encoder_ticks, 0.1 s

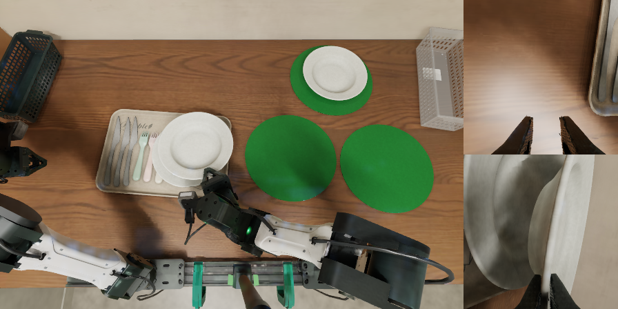R joints 68 102 39 28 36 -67, 253 90 93, 80 38 -47, 43 19 88, 7. L joints 53 117 97 -72 21 53, 269 523 122, 27 -25 -93, 0 -97 26, 22. Camera 63 34 785, 33 -1 -95, 0 -100 1
2819,3205,2487,2371,2456,1288,7,2654,3382,3149,1228,2291,2651,22

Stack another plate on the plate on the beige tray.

2824,3268,2487,2485,2422,1225,0,2654,3382,3149,1228,2291,2651,21
